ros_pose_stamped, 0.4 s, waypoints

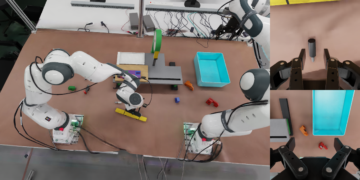R 549 -569 427, -8 -1 -100, 3 -100 0, 87. L 191 -37 50, 25 -7 -96, 32 95 1, 37. Camera -163 -22 1113, 41 2 -91, 7 -100 1
right_pose: {position: {x: 0.5490, y: -0.5693, z: 0.4269}, orientation: {x: 0.999, y: 0.013, z: -0.041, w: 0.002}}
right_gripper: {position: 0.0875}
left_pose: {position: {x: 0.1909, y: -0.0370, z: 0.0502}, orientation: {x: 0.162, y: 0.978, z: -0.014, w: 0.132}}
left_gripper: {position: 0.0372}

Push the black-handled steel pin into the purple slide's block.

right_gripper: {position: 0.0876}
left_pose: {position: {x: 0.1862, y: -0.0407, z: 0.0452}, orientation: {x: 0.148, y: 0.980, z: -0.018, w: 0.129}}
left_gripper: {position: 0.0365}
